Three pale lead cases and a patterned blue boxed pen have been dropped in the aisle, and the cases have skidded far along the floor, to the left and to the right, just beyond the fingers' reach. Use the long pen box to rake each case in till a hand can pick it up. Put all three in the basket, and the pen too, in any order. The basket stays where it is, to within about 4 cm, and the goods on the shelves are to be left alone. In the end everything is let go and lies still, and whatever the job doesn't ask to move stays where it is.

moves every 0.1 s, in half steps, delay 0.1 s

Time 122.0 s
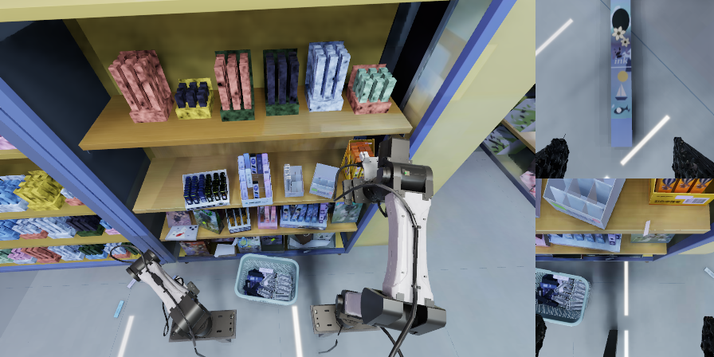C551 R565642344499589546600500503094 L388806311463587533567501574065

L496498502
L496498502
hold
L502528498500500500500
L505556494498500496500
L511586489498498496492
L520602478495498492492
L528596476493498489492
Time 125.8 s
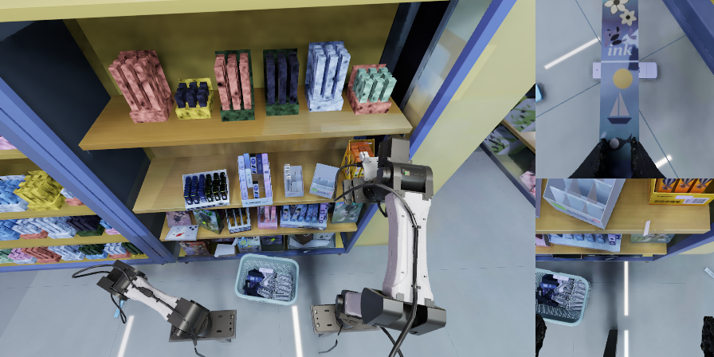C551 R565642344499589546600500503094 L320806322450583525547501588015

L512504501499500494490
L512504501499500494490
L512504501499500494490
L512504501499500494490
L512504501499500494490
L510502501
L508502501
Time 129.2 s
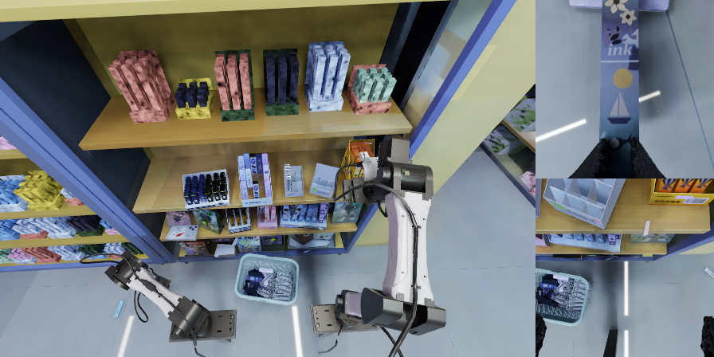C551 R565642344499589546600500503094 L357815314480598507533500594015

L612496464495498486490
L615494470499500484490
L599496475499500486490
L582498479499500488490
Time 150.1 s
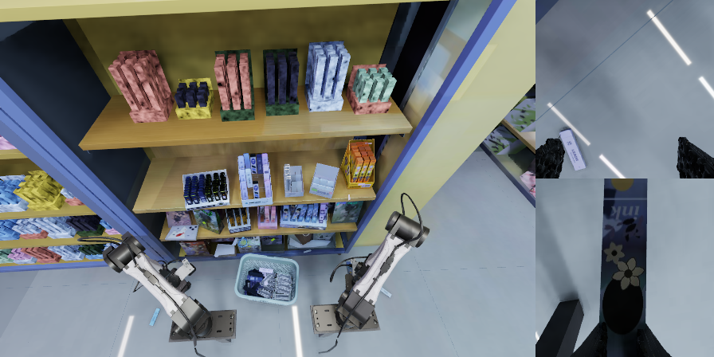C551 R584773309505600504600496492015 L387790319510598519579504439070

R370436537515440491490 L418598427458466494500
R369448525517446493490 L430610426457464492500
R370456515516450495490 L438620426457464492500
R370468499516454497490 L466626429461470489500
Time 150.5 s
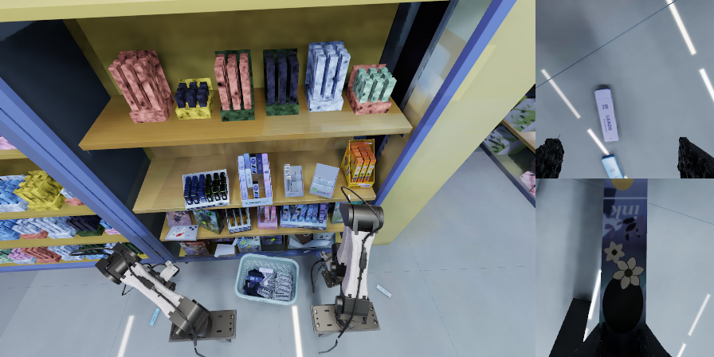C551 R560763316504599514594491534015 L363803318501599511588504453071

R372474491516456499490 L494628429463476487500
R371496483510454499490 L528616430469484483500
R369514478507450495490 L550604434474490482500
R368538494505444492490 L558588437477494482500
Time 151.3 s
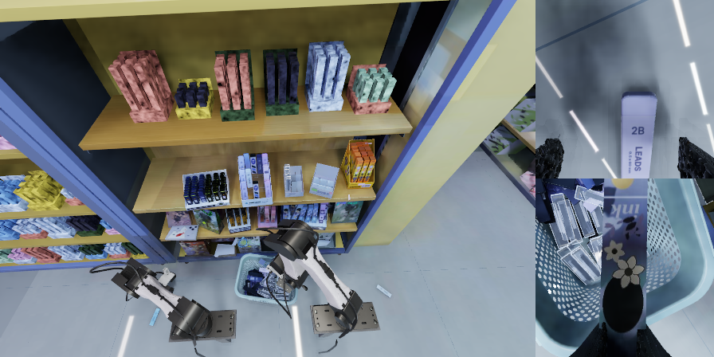C551 R510771320488596525552485584015 L354826315501600502593500464071

R449634528495434488490 L508514483
R469626515497450492490 L508514483
R486616503498464496490 L508514483
R503590490496476498490 L508514483
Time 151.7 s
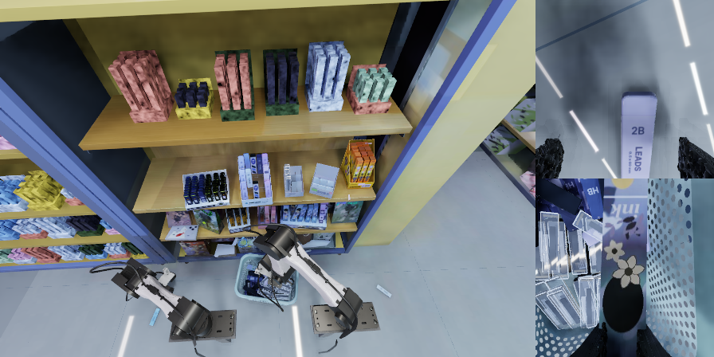C551 R500791328486596523529481594015 L354826315501600502593500464071

R505570488496484500490 L508514483
R503534492498490502490 L508514483
R500510496500494502490 L510514483
R503502494 L512514483
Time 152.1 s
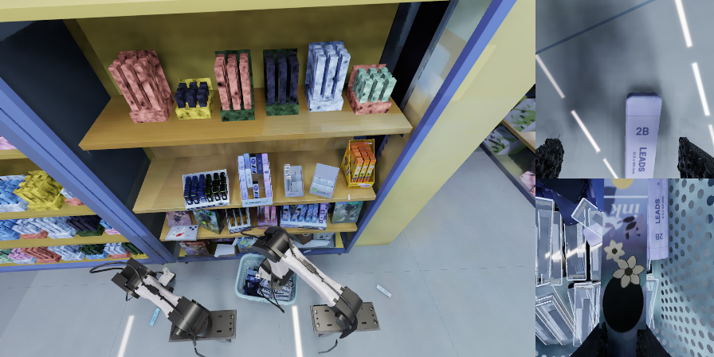C551 R500801327487597522523481595015 L354826315500600502593501464071

R505502492 L514514483
R505502492 L514514483
R505502492 L514514483
R505502492 L514514483
R505502492 L514514483
R505502492 L514514483
R505502492 L514514483
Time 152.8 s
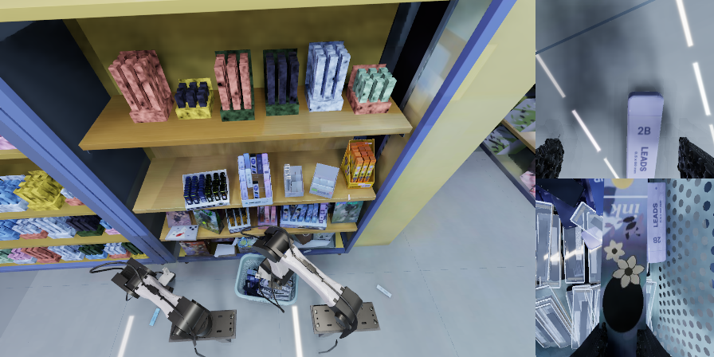C551 R499801328486596523523481595015 L354826315500600502593501464071

R503502494 L514514483
R505502494 L514514483
R505504494 L514514483
R505504492 L514514483
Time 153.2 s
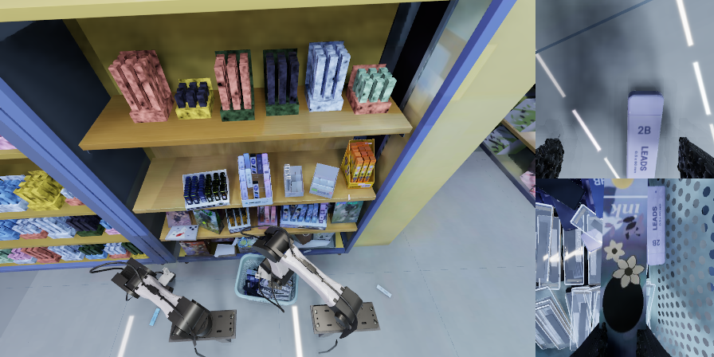C551 R499801328485596523522480596015 L354826315500600502593501464071

R505504492 L513512487
R505504492 L511510491
R505504492 L507506495
R505504492 L506504497
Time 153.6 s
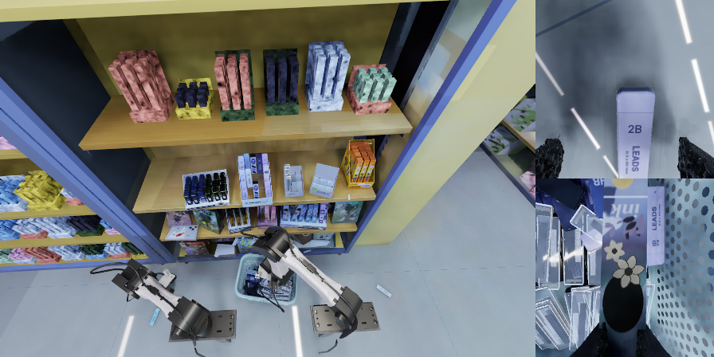C551 R499801328485596523522481596015 L355827314500600500593500464071

R505504492 L506504497
R505504492 L506504497
R507502495 L506504497
R507504495 L506504497
R507504495 L506504497
R507504495 L506504497
R507502495 L506504497
R507502495 L506504497
R507502495 L506504497
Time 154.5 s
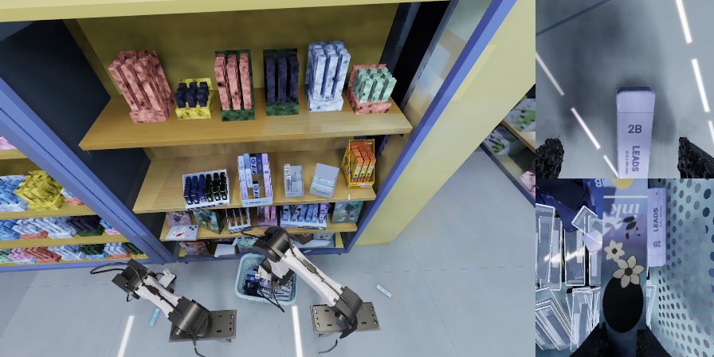C551 R499801328484596523522481596015 L355827314500600500593500464071

R507504495 L504502498
R507504495
R507504495
R507502495
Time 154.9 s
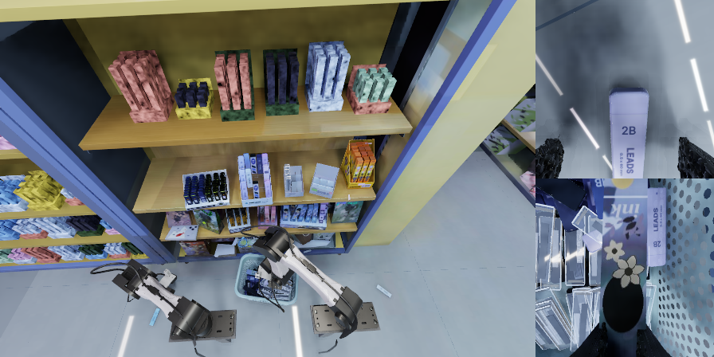C551 R499801328484596522522481596015 L355827313500600500593499463071

R505502494
R506528499500498500490 L498502502502500504496
R506552503504496502490 L496506502503500506500
R513572493500496502490 L496506502503498506490
R503572494497496506490 L492504505503496506492
R500568496498496504490 L496502502502498502480
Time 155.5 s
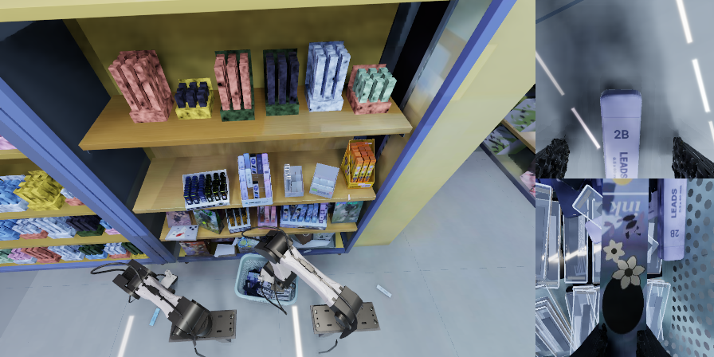C551 R501809326483596522521482596015 L356828313499600500593501464062

R507572493 L504500498500500498484
R521548490497500492490 L502500498500500498460
R535528487495504484490 L498500500500500500460
R540516483494504479521 L483472509503498506470
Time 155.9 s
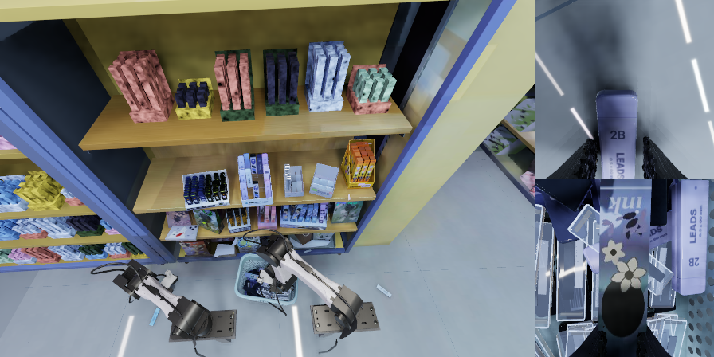C551 R498816328475594523521482596015 L357828313500600500593500463024

R540516483494504479521 L471446515505496510482
R527488492495502486517 L488410521505504508482
R506456505501500494500 L489378533505514510482
R504418504501500494500 L499354552509528517490
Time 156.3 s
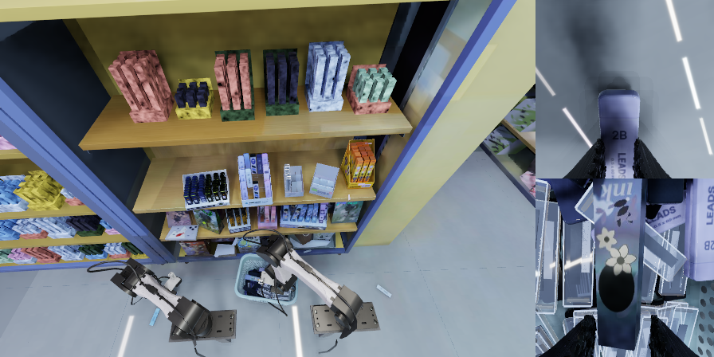C551 R501817325480596520520484597035 L365825308505600498593495463019

R499386510501500494500 L512350567512540521490
R494354522 L548366570514548521490
R500340522 L577386565513552517490
R543350518500506496500 L593402558513552515490
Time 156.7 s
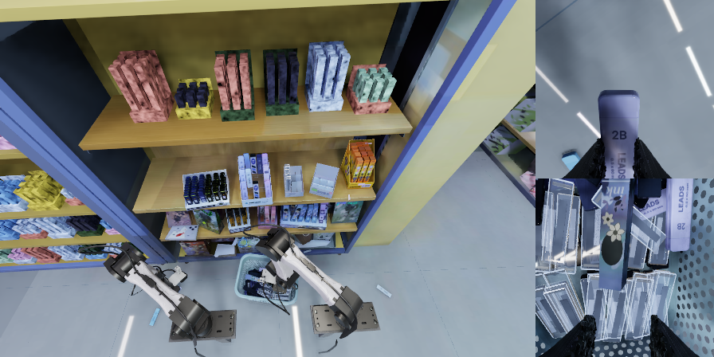C551 R503800324481596519520485597035 L377805311503600498584496447019

R581366511497510494500 L597408561513552513490
R617398512497514494500 L599414565515548513490
R631418512498512496500 L602418567517542514490
R638448510498508496500 L609422566517542512490
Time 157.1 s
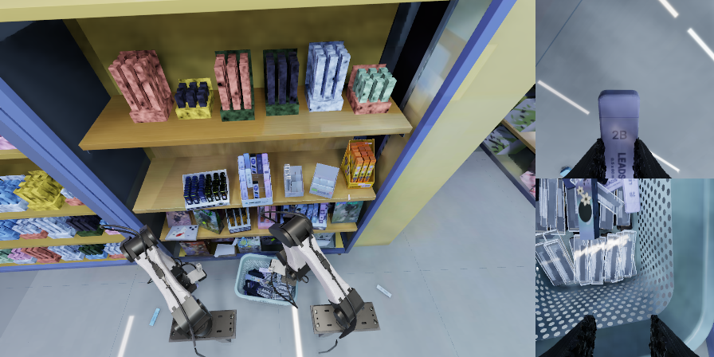C551 R517779326485597520528485595035 L401793313503600496566495425019

R640464510500506498500 L619426563515540509490
R639492516500502498500 L625428561515538507490
R641510514500500498500 L629428560516536505490
R638530502494496499507 L636434548512534503490
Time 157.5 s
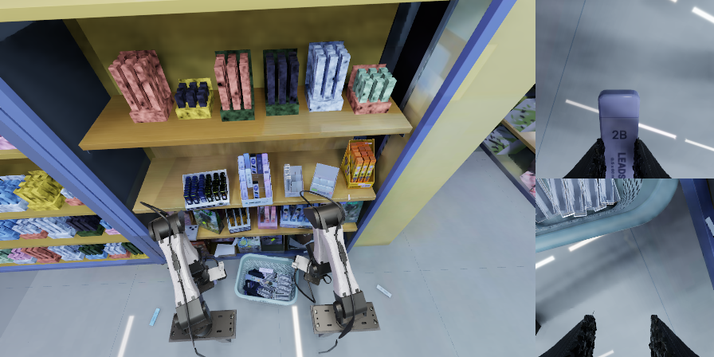C551 R541776325490598516539489591035 L421785316501600497543496410019

R636546478486494499507 L644440535506532501490
R633550476486492501510 L650468525502532500490
R631550473484492501507 L654492512496530500490
R634550464480494500510 L648524505494530501490
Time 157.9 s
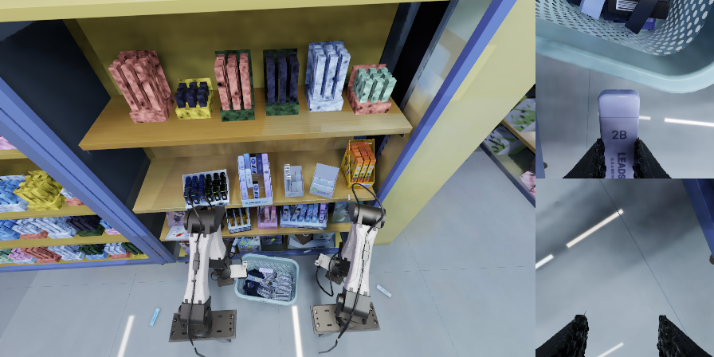C551 R571782327495598517550487586046 L449777321500600501512501401019

R634550458476496500506 L642546508494528501490
R627550451474496504509 L620584507494524501490
R619552446471498506506 L600608503496520502490
R613556444469500509509 L559622495496510502490
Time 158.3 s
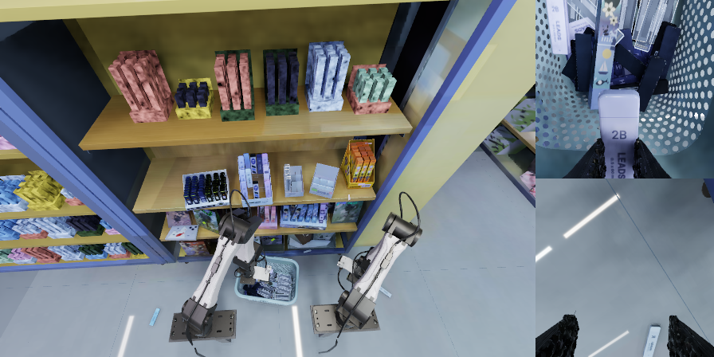C551 R598790326500599515555488583057 L473787325501600502489502401019

R611560446469502511507 L527624492
R605568445471504513510 L508610495
R599572445471506513506 L508600505
R585582443471508515507 L515572515504496496490
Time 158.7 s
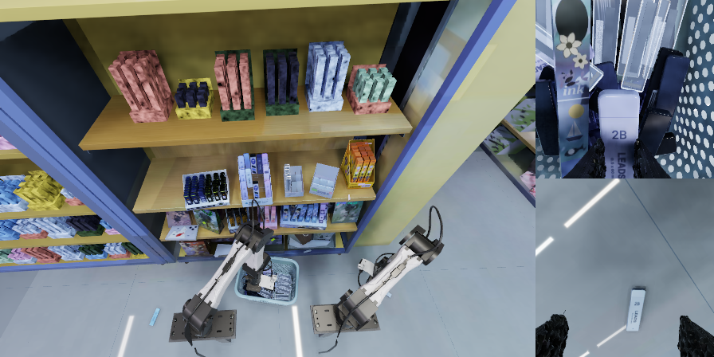C551 R624800324503599511560490579069 L476809321498600498484497401019

R575590446470510517500 L520554522507496495490
R551598450474508518500 L516526520504496496490
R526600452476506520500 L511504511
R490588455478502520500 L511502511
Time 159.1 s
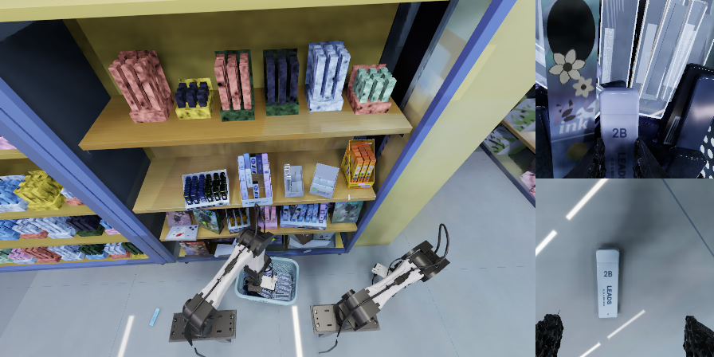C551 R644815322505600506565492576074 L477815323499600500485500401019

R469578461480500520500 L509502511
R461558468482498519500 L509502511
R468548475485498515500 L509502511
R483518488489500509500 L509502511
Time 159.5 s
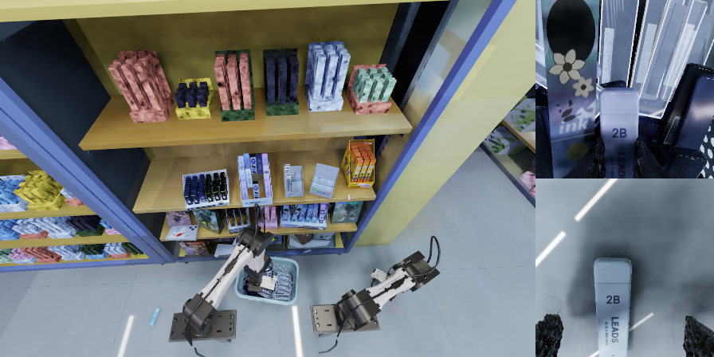C551 R644828319501600503566497575074 L477815323499600500485500401019

R496494502493500505500 L509502509
R494490499493500505500 L509502509
R494492497493500505500 L509502509
R494492497493502505500 L509502509
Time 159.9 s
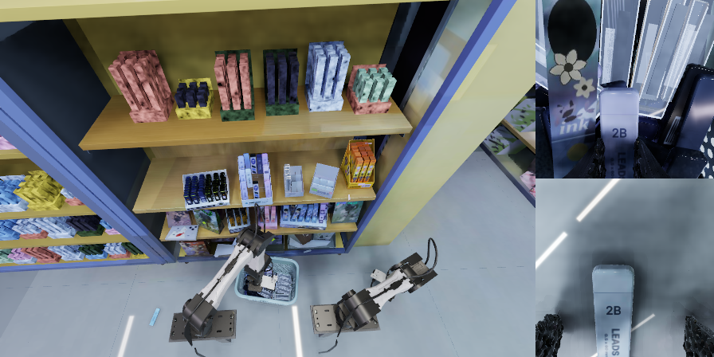C551 R644830319501600502566498575074 L477815323498600499485499401019

R494492497493502505500 L509502509
R494492497493502505500 L509502509
R494492497493500505500 L509500509
R494492497493500505500 L509502507
R494492495493502505500 L509500507
R494492495493500505500 L509500507
R494492495493500505500 L507502507
R494492495493500505500 L507502507
R496492496494502503500 L507500507
R496492498494502503500 L507500507
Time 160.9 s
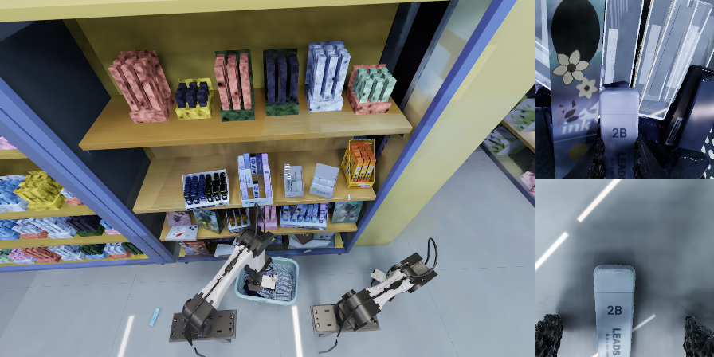C551 R644829319500600502566498575074 L477816324498600499486499401019

R496492498496500504500 L507500507
R498492498 L507500507
R498492498 L507500507
R498492498 L508500505
R498492498 L508500505
R498492498 L506500505
R498492498 L506500503
R498492498 L506500503
R498492498 L506500503
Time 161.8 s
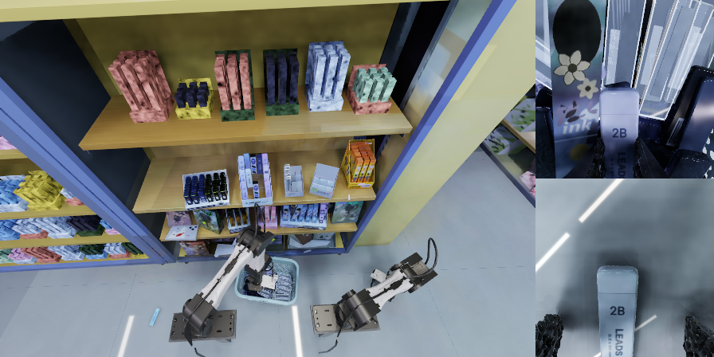C551 R644829319499600502566499575074 L477816324498600500486499401019

R500492500 L504500500
R504492500 L506500501
R506492503 L506500501
R510492505 L504500500
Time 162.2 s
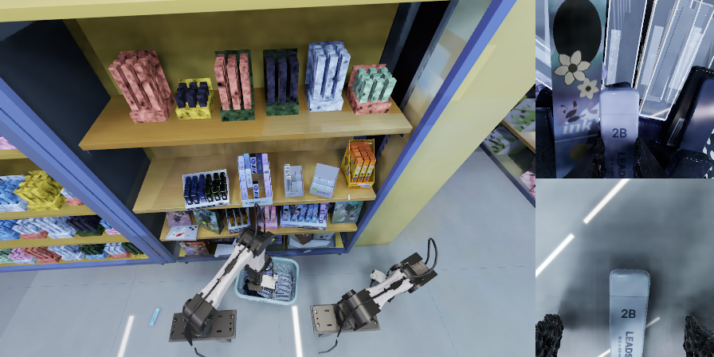C551 R642829318497600500566502575074 L477816324498600500486499401019

R510492505 L504500500
R510492505 L504500500
R510494505 L504500500
R510494505 L504500500
R510498499499502494485 L502500500
R510504495497504492485 L500500500
R508504499499504494477
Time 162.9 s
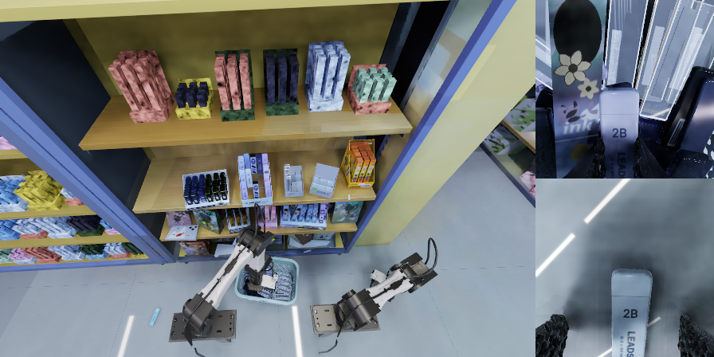C551 R642829318497600500566502575064 L477816324498600500486499401019

R506500505502502496485
R503502506502502496460 L500500500500500500518
R503500506502500496460 L500500500500500500518
R503500506502500496470 L500500500500500500515
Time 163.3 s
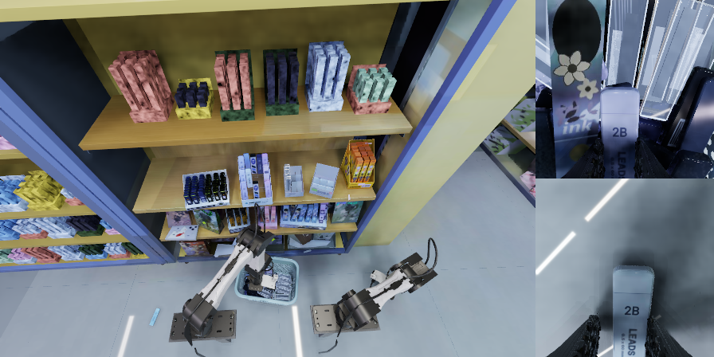C551 R642829317498600499566502575024 L477816324498600499486499401027

R503502506502502496481 L501496506
R503502506502502496481 L501496506
R504502504502502496481 L501496506
R515474507503502492490 L503470510
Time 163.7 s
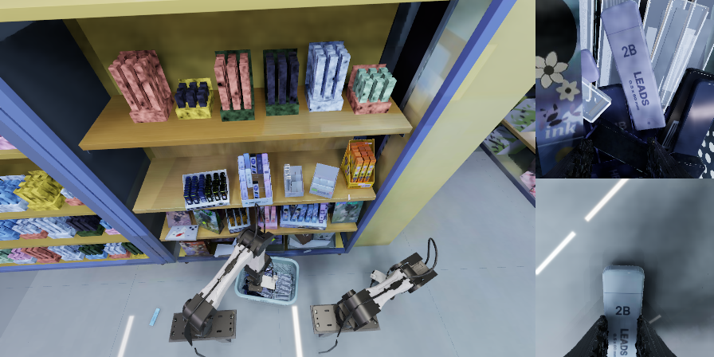C551 R642829317498600499566502575019 L477816324498600499486499401035

R527446510501504488490 L507446515504500498500
R511412513501502488490 L509404517
R509386529505500484490 L509370517504500498500
R479376538506494482490 L496344518504496498500
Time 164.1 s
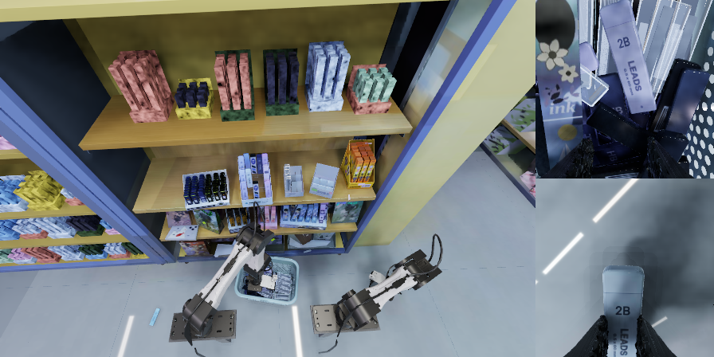C551 R637823315495600496566506575019 L477809323499600499486499401035

R450382542508490483490 L483334513504492500500
R415400535505488486490 L438350497502478500500
R397416529505488488490 L399372481502466500500
R389428528507488487490 L359410459498456504500
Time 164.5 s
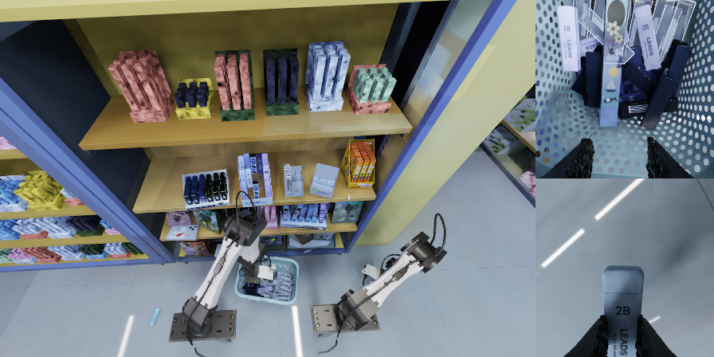C551 R622805317495600495559507580019 L473784326502600505493505400035

R387432532509488487490 L344436452498454504500
R386438536509488487490 L344470448498456502500
R384442538511490487490 L344492448498460502500
R372446537513492491490 L343512464504462502500
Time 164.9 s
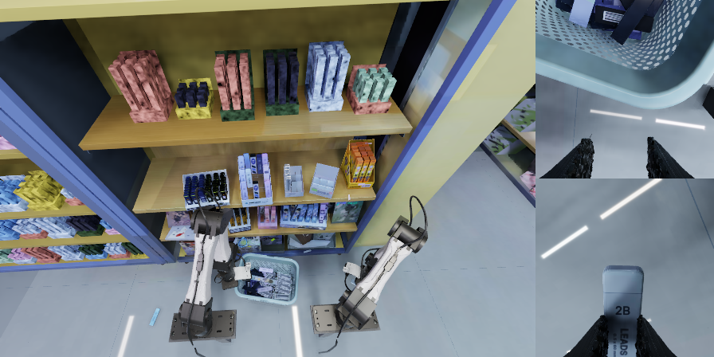C551 R598795318495600492549509587019 L447776317499600500526500403035

R360448536514494497490 L344528472506466503500
R357450534514496499490 L351540457498470500510
R355450533514498501490 L360544448494472497510
R349448523508502503490 L366544450494474495512
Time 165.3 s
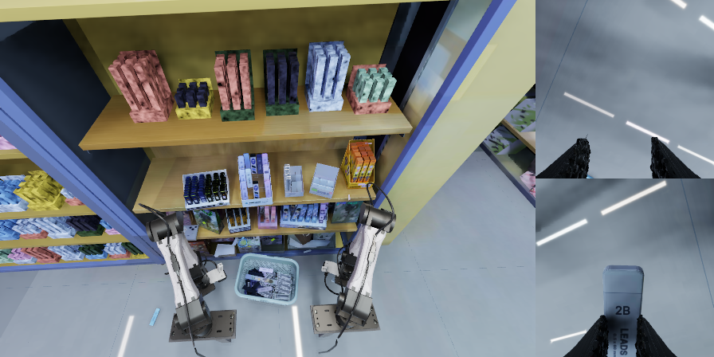C551 R574787319498600490537510593019 L419781312498600502556502417042

R347446509501504506490 L377544441493472491507
R341450510501504508490 L387546436491472487510
R337454506499506508490 L396548431489470483507
R334464495495506508490 L406552427490464479510
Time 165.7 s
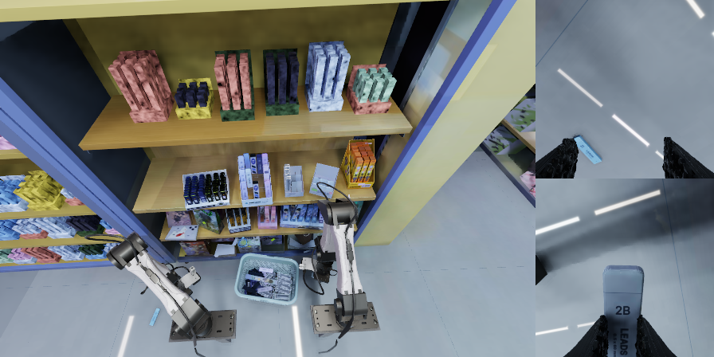C551 R549779323500600493526506596019 L389788307493600504575508434055

R332474489493506507490 L414558430490458477506
R341502480488506503490 L421566435492456475509
R350524469484506501490 L429572438494456473507
R361550464482504498490 L441584441494454471509
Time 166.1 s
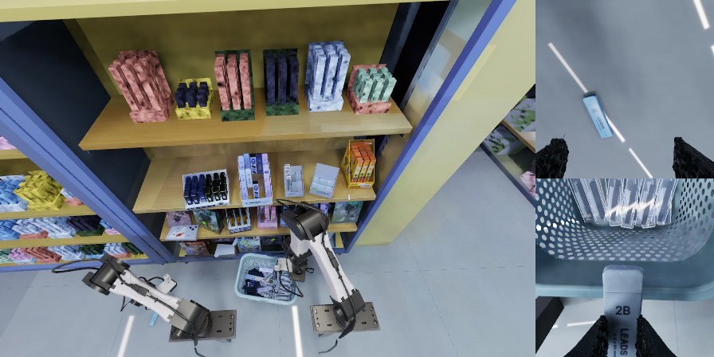C551 R522777323499600493517507598019 L363798299490599503589510455067

R378572451480502496490 L447594445496452472506
R406600450481504492490 L472602455496460472500
R421618457482504494490 L497608464499468470500
R454632472488508499490 L534598477499480470500
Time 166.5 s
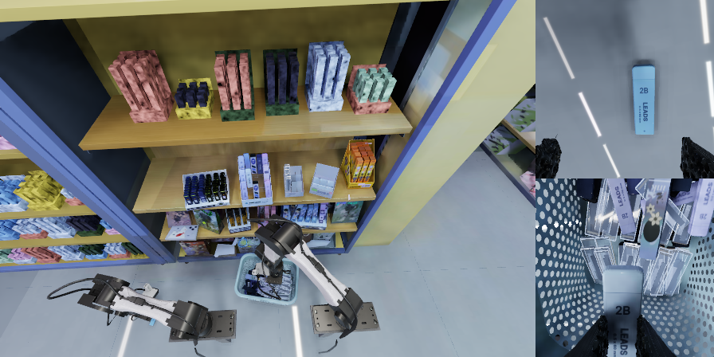C551 R499789321500600490511510599019 L342813291489599501597511476074

R480634478492508501490 L556588485499488470500
R502624480494508501490 L567568492498494472500
R501616484496506504490 L557556495498496478500
R495590492499506508490 L538522499497500484500
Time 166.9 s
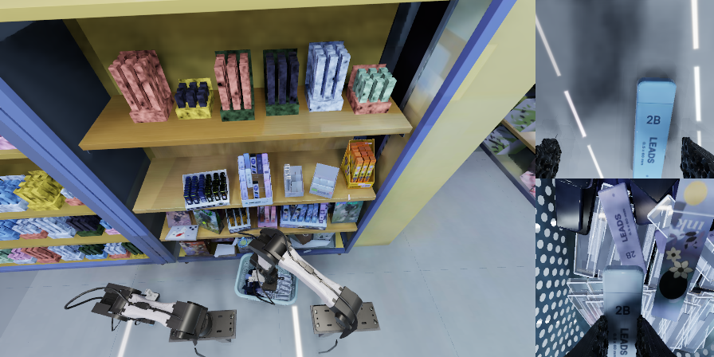C551 R496810319503599487513512598019 L342827289494600501598506482074

R490570495499506510490 L520496502497502488500
R488532503501504508490 L522496502499502490500
R487510511501502506490 L524496502499502490500
R487500509501502506490 L524496502499502490500
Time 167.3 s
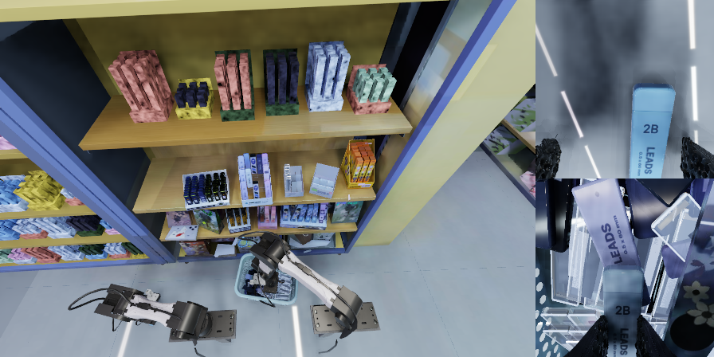C551 R496819318502599487513512598019 L342828289495600500598504482074

R489500507 L524496502499502490500
R490500505 L524496502499502490500
R490500505 L524496502499502490500
R490500505 L522496502499502490500
R490500505 L522496500499502490500
R490500505 L516496499499502492500
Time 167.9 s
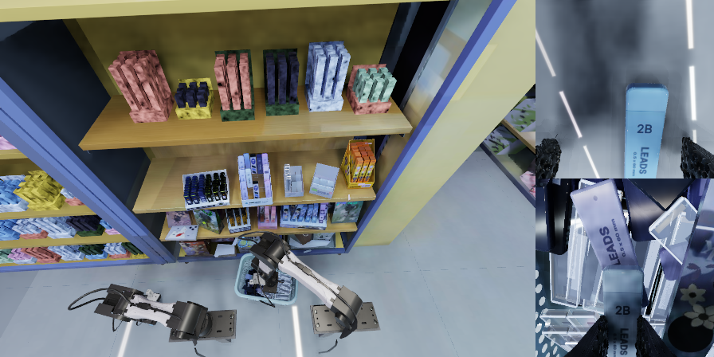C551 R496819319502599488513512598019 L344828289497600500598503482074

R490500503 L508494503499502494500
R492500503 L502494502
R492500503 L500494504
R492500503 L496494504
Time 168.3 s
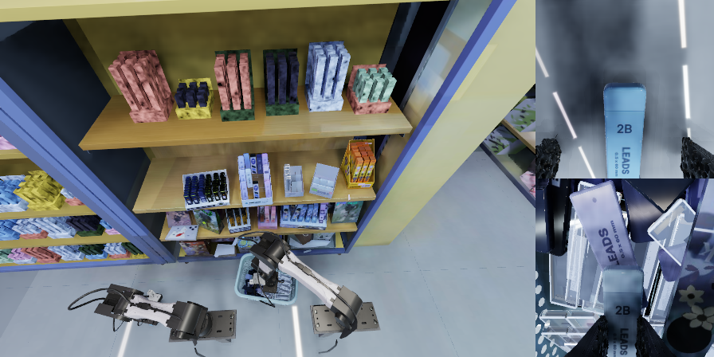C551 R496819319502599488513512598019 L346828288500600499598500482074

R492500501 L494494503
R492500501 L494494503
R494500503 L493494505
R494500501 L493494505
R494500503 L493494505
R492500503 L493494505
R492500501 L493494505
R494500501 L492494505
R494500501 L490494505
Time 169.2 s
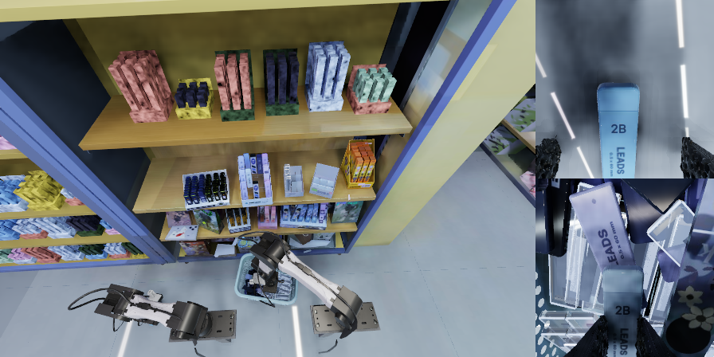C551 R495819319502599488513512598019 L346828288501600499598499482074

R494500501 L490494503
R494500501 L494496501
R494500501 L494496501
R494500501 L494496501
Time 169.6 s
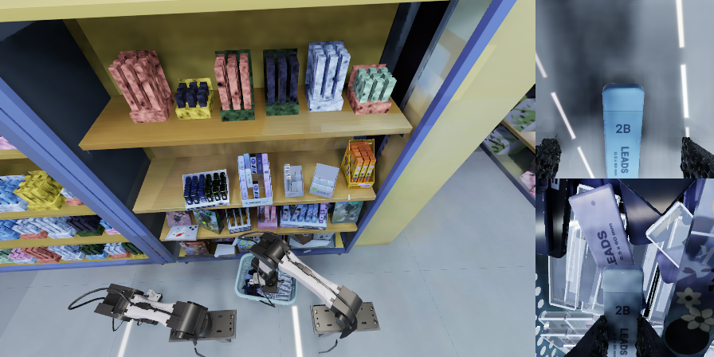C551 R495819319501599488513512598019 L346828289501600499598499482074

L494496501
L494496501
L494496501
L494496501
R504500498500500498490 L490500503501502506485
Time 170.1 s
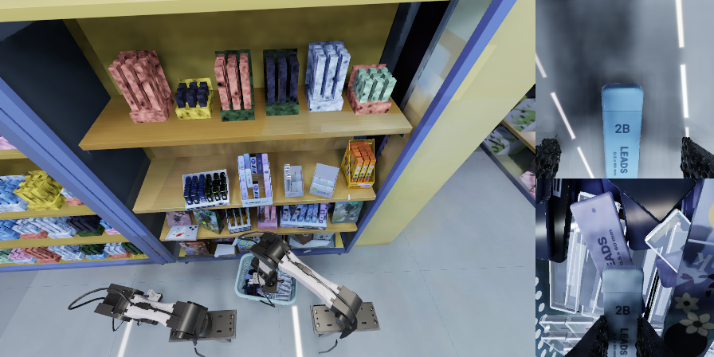C551 R494819319500599488513512598019 L346828289501600499598499482074

R508500499 L486502505503504508485
R508500499 L494502503501502506477
R506500499 L502502502502500502484
R506500497500500496517 L500502502502500502460
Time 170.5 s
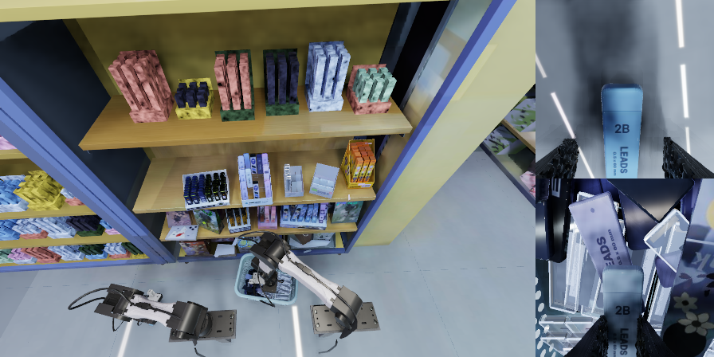C551 R495819319500599488513512598019 L346828288501600499598498482049

R506500497500500496517 L496502504502500502460
R506500497500500496515 L496502504502500504470
R506500497 L494502503502500504482
R506500497 L494502503502500504482
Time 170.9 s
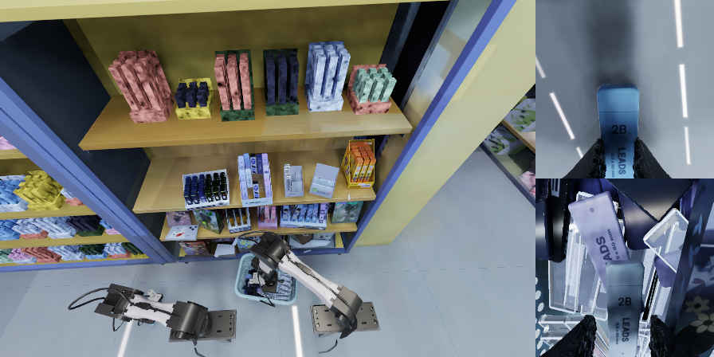C551 R495819319500599488514512598035 L347828288502600499598498482019

R506500497 L496502504502502504482
R500472504500500498500 L481474506503502508490
R491444511502500500500 L467448509503502512490
R493404507502498498500 L482416519503508512490
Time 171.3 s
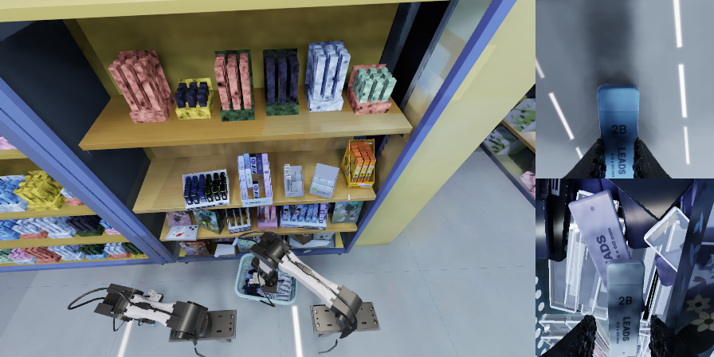C551 R495818319500599488514512598035 L349828288503600499598496482019

R491374509502498498500 L477388530504514518490
R494354520506504505500 L504376543506528519490
R499344530509510509500 L530380549506538521490
R539354534513518515500 L566398552505548516490
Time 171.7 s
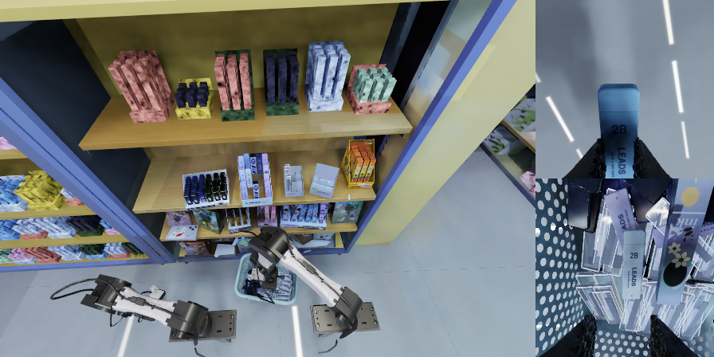C551 R495799319500599488514512598035 L356812290506600498597494475019

R573370539514526519500 L588414554505552514490
R606398548518532522511 L595428557505554514490
R620418553522532524511 L595432557507554517490
R619434563526528526516 L595436559507550517490
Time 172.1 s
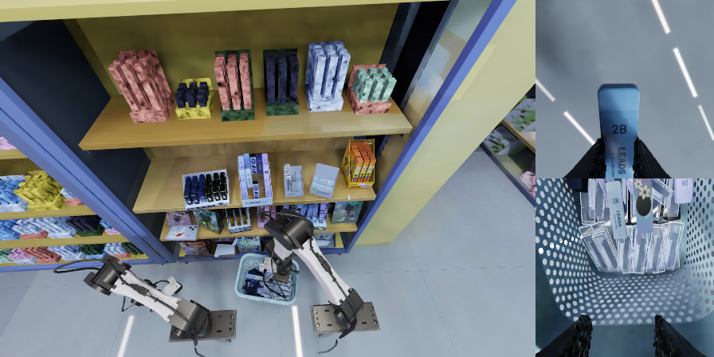C551 R511778322494600493531509595042 L379798297508600496586491450019

R614438574534526527511 L595438561509546517490
R598446577534518523514 L603442559509546515490
R588450572534512521509 L611446558509544513490
R562464550523500514505 L617448559509542511490
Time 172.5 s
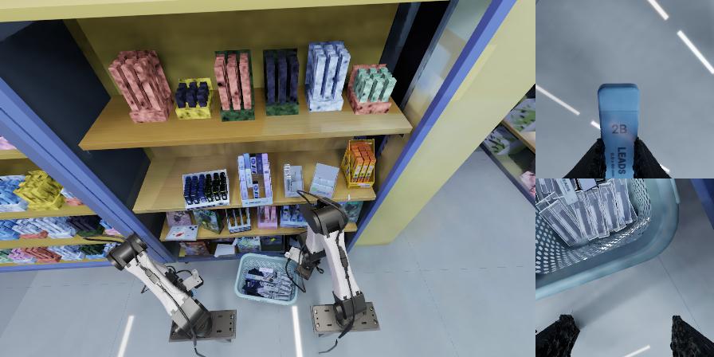C551 R534770329486599504553504585061 L402788304507600494567490427019

R546472526513492509500 L621446561511540509490
R519486514508488505500 L628446553508538505490
R502496504504488502500 L635446542502536502490
R494498499502490502500 L640454549504532500490
